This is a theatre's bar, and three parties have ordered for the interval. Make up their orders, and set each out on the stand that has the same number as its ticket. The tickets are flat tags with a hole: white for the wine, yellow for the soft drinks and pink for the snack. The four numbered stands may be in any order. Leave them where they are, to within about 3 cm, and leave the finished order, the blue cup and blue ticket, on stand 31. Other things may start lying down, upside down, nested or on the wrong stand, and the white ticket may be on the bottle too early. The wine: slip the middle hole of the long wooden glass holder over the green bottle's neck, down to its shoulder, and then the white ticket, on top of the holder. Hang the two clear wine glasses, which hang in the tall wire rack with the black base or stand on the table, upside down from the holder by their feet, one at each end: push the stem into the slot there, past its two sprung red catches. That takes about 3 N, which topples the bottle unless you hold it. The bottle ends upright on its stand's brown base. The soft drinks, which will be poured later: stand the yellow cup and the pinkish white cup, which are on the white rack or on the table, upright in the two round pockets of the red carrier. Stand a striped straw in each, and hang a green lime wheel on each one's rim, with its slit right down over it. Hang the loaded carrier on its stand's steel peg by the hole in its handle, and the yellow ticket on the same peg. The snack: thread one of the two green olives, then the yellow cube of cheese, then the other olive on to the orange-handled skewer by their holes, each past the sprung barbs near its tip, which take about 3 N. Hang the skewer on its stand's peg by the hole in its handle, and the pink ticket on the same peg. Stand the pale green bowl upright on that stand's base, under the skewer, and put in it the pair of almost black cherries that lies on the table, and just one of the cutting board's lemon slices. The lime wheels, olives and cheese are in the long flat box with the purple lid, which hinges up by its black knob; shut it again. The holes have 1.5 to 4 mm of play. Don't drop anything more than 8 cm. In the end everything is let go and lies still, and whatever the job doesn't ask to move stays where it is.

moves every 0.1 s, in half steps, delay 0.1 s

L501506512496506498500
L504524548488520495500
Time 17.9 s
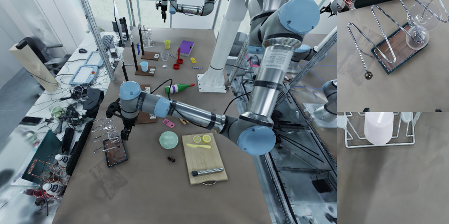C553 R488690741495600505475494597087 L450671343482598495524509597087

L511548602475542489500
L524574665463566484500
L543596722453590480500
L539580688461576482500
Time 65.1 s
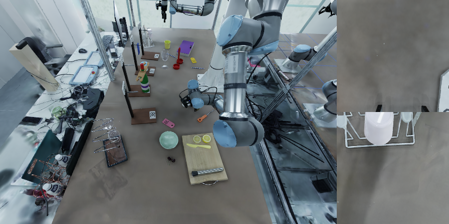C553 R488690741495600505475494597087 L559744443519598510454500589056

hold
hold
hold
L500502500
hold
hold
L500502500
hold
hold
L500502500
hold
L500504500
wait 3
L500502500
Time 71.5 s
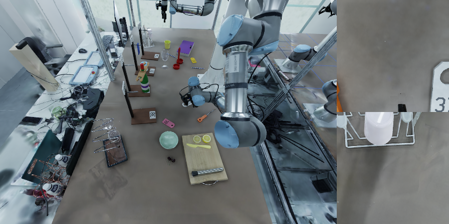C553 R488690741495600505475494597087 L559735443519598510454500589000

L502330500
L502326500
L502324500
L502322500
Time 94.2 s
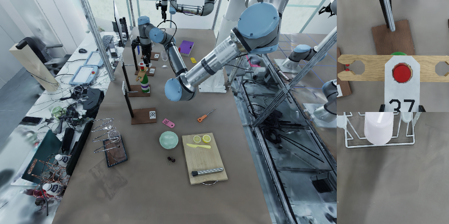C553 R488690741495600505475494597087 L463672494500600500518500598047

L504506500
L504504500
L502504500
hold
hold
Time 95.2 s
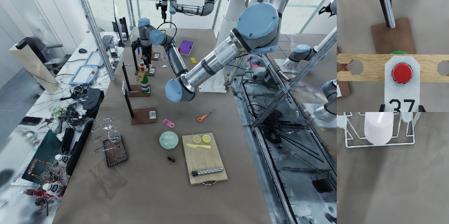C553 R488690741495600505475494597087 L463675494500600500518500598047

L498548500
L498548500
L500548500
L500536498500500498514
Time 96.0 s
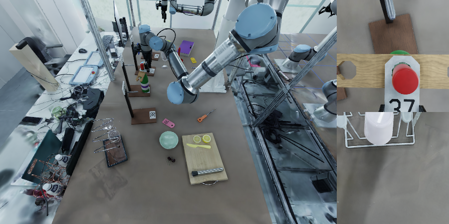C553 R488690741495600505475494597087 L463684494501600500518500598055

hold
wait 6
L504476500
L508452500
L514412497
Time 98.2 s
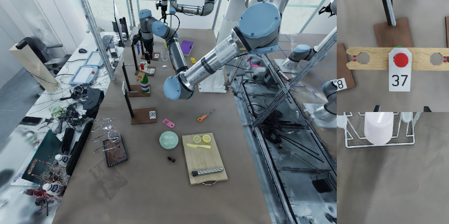C553 R488690741495600505475494597087 L467662493501600499518500598061

hold
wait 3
L498504492496502500500
L493514470490504500500
L483526435478508503500
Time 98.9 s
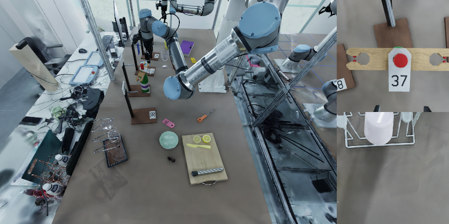C553 R488690741495600505475494597087 L467662493501600499518501598061

L475538391464514504500
L466550343450522504500
L464554298434528501500
L466548257420536496500
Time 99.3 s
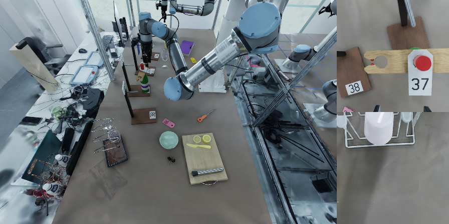C553 R488690741495600505475494597087 L464666482498599487523513596061

L470534223407544489500
L481520279425536488500
L486500262417540478500
L494478252408542468500
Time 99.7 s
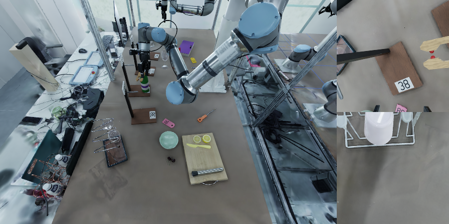C553 R488690741495600505475494597087 L459670450496587452540546580061

L499450228394548455500
L501454284414538460500
L505430283407540448500
L506410291403540437500
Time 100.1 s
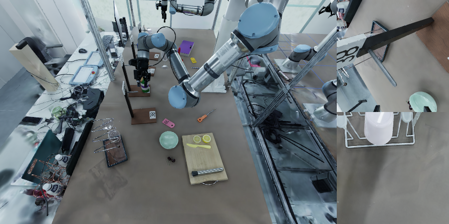C553 R488690741495600505475494597087 L458666423496566425558563552061

L504386292394542423500
L500368304387542409500
L494358330389536401500
L487358360393530399500
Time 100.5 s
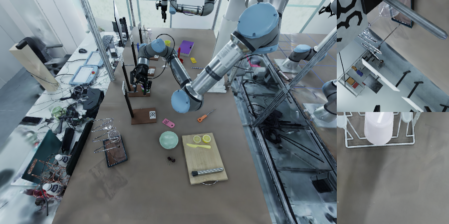C553 R488690741495600505475494597087 L459654398495531405581557514061

L481368393401524403500
L476384421409518408500
L475406445422514420500
L478428463437510433500
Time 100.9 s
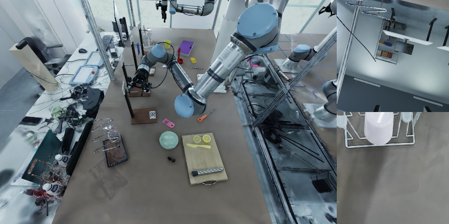C553 R488690741495600505475494597087 L457637383488492401597520487061

L483450479454506452500
L487470489470502469500
L494484494483502483500
L498492498492500490500
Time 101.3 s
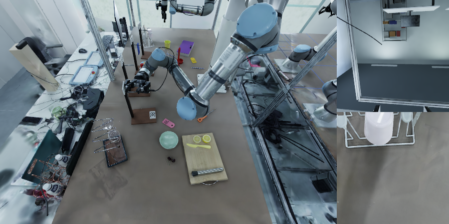C553 R488690741495600505475494597087 L454630380482474405598495482061

L500498498496500494500
hold
hold
L500500498496500496500
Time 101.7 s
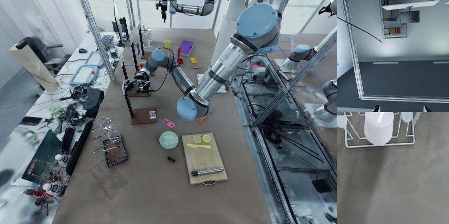C553 R488690741495600505475494597087 L454629380481472406598491483061

L494496498489502489500
L488488495477502475500
L476482495462502458500
L464480496447502441500
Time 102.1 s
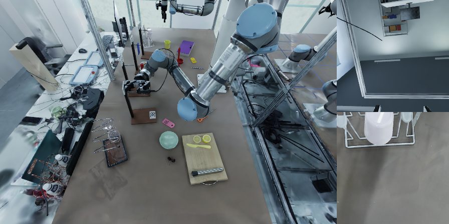C553 R488690741495600505475494597087 L453628379479469407597486483061

L452482498432500423500
L438490505417498408500
L425506514405496395500
L415530520394494383500
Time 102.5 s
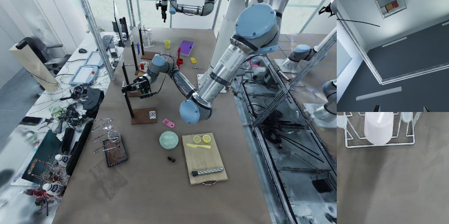C553 R488690741495600505475494597087 L448626379467454418588454490061

L407562527386492373500
L405598527377490366500
L409634524373488362500
L419670516369488360500
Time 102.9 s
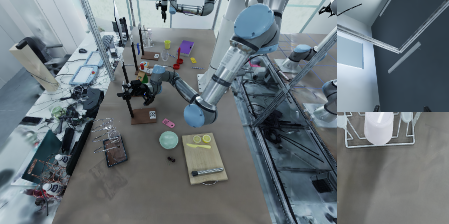C553 R488690741495600505475494597087 L437631382441444442553419524061

L434702501369490362500
L455726486373492364500
L479738471377494370500
L502740456386496377500
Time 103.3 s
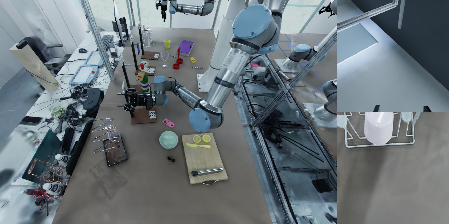C553 R488690741495600505475494597087 L428654383414462465504428570061

L523732445396498387500
L537712438409500398500
L545684438424502414500
L545648444439502431500
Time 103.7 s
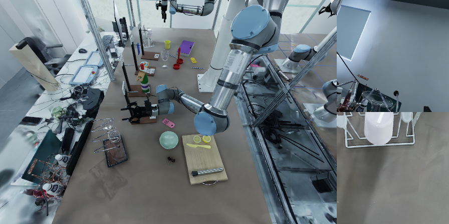C553 R488690741495600505475494597087 L430681378403494475477471593061

L538606456457502450500
L527568471472502467500
L515538483485500481500
L508518492492500490500
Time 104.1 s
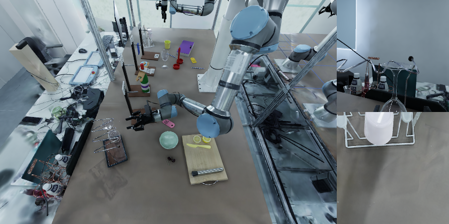C553 R488690741495600505475494597087 L434696372404512475474497597061

L502508496
hold
hold
hold
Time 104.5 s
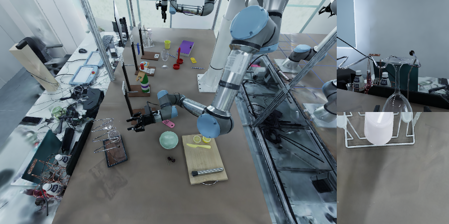C553 R488690741495600505475494597087 L435698371404514475474501597061

hold
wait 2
L488500497500500504478
L478500493500500506478
L467502490498500508478
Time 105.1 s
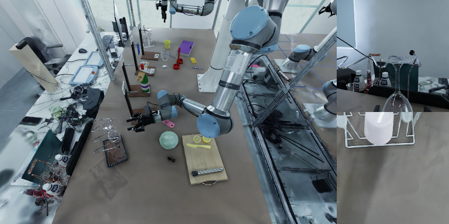C553 R488690741495600505475494597087 L435698371404514475474501597061

L465502488498500508490
L463504486498500508490
L459504486498500510500
L457504484498500510500
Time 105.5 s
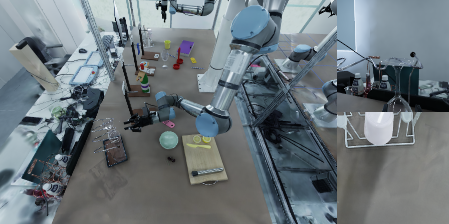C553 R488690741495600505475494597087 L431699370404511475474500597039

L455504484496500510500
L455504484496500510500
L453506484496500510500
L461504486498500508500
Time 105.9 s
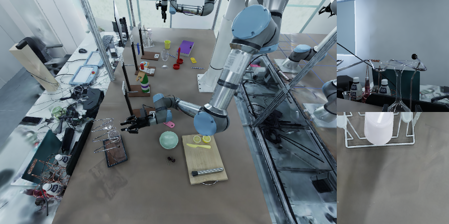C553 R488690741495600505475494597087 L426699368404507475475500597039

L459504486498500508500
L459502486498500506500
L457502486
L455500484498500504500
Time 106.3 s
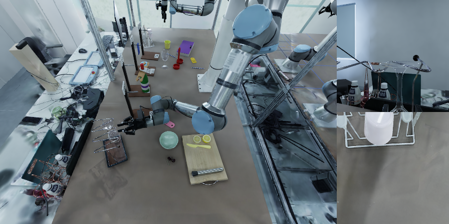C553 R488690741495600505475494597087 L421700367403503475475500597039

L453502484
L451502484498500504500
L459502488
L459500488
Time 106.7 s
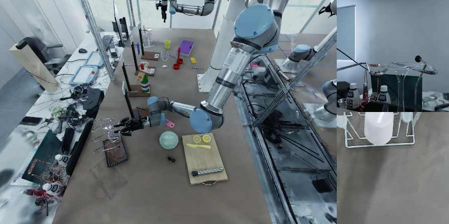C553 R488690741495600505475494597087 L415700365403501475475500597039

L459500488
L457500488
L461500490
L472498491500500500460
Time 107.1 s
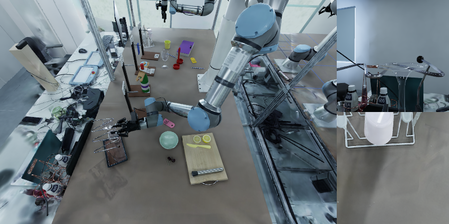C553 R488690741495600505475494597087 L410700364403501475475501597039

L482498495500500500460
L490498496500500500460
L494500498
L496500498500500500472
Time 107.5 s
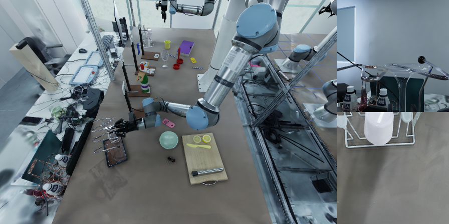C553 R488690741495600505475494597087 L408700363403500475475501597020

L498500498500500500487
L500500500500500500489
L500500500500500500489
L502500500500500500489
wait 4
L512496505
L520494509
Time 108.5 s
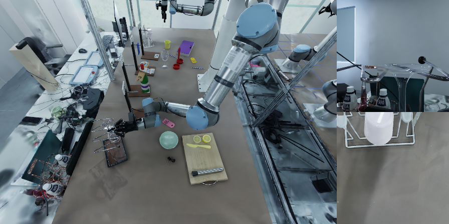C553 R488690741495600505475494597087 L407700363403500475475500597010

L531490515
L533490516
L537492518
L539496520
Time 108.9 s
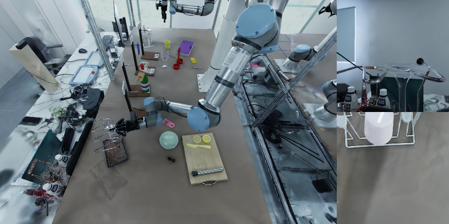C553 R488690741495600505475494597087 L410699364403500474474501597010

L539498520
L539500518
L537500518
L535502516
